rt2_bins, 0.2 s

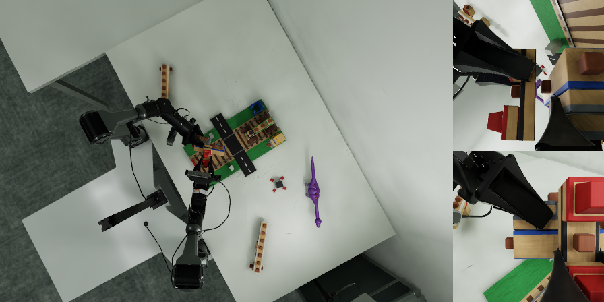R 233 47 145, 58 74 -34, 79 -61 0, 31. L 249 120 145, 33 -81 -48, 48 58 -66, 31. Camera 294 -5 1331, 2 4 -100, 88 -47 0

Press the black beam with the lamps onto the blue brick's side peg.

0 128 128 128 128 128 128 255 128 128 128 128 128 128 255
